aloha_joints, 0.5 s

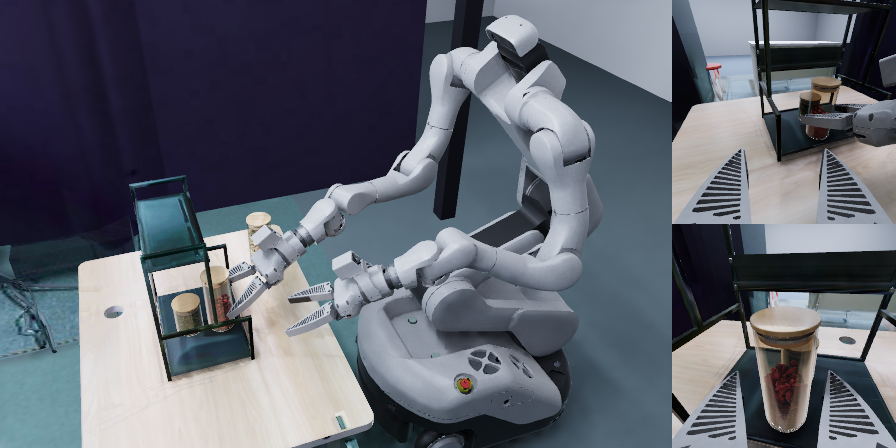R joints -34 9 -22 -83 4 -36 -13, 745 35 87, 89 19 -42, 21 -98 -1, 108. L joints 60 16 -3 -129 -10 54 -15, 606 186 129, 85 -28 -45, -32 -95 0, 98. Base. Camera 845 1190 1084, -27 -78 -56, -95 32 0
[1.050, 0.271, -0.055, -2.258, -0.177, 0.945, -0.267, 0.81, -0.586, 0.162, -0.376, -1.444, 0.065, -0.623, -0.230, 0.90, 0.000, 0.000, 0.000]

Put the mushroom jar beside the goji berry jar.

[1.050, 0.271, -0.055, -2.258, -0.177, 0.945, -0.267, 0.82, -0.893, 0.058, -0.413, -1.976, 0.080, -0.821, -0.311, 0.91, 0.000, 0.000, 0.000]
